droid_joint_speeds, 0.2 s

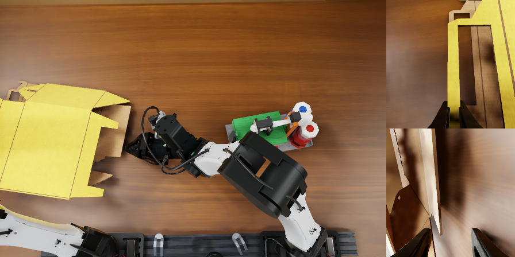R joints 50 124 57 32 -28 73, 256 189 27, 9 86 -51, -9 -50 -86, 35. L joints 67 120 85 -40 41 69, 284 601 83, 69 -11 -72, -16 -99 0, 9. Camera 28 21 917, 31 0 -95, -1 -100 0

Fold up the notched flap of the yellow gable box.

[-0.07, -0.01, 0.01, -0.03, 0.04, -0.03, 0.64, 0.00, 0.00, 0.00, 0.00, 0.00, 0.00, 1.00]
